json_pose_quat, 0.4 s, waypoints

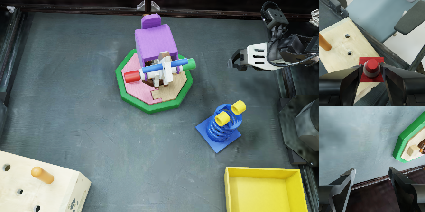R 170 -257 87, 40 45 -80, -24 89 38, 59. L -175 317 220, -54 -39 -75, -64 77 6, 23. Camera -261 -11 699, 44 -4 -90, 1 -100 5
{"right": {"position": [0.170, -0.257, 0.087], "rotation": [0.231, -0.076, 0.945, 0.217], "gripper": 0.059}, "left": {"position": [-0.175, 0.317, 0.220], "rotation": [0.342, 0.329, -0.875, 0.092], "gripper": 0.023}}

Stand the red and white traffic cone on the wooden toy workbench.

{"right": {"rotation": [0.232, -0.076, 0.945, 0.218]}, "left": {"position": [-0.178, 0.318, 0.206], "rotation": [0.325, 0.332, -0.882, 0.081], "gripper": 0.000}}
